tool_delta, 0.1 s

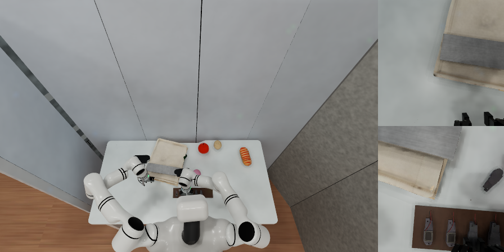R -30 1384 363, 0 100 0, 100 0 6, 15. L -268 1272 418, 0 99 11, 100 0 0, 28. Camera 1403, -1 84 55, 100 1 0

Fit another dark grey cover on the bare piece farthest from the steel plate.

R500500501500500500513
